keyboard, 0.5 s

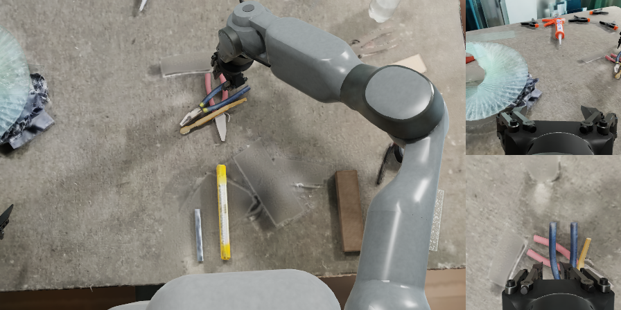R -31 1244 461, -22 97 4, 55 16 -82, 29. L -483 1095 159, 28 59 76, 94 0 -35, 89. Camera 1311, 0 97 22, 100 0 0

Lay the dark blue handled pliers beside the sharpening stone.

R> a7 f29 s1 x4
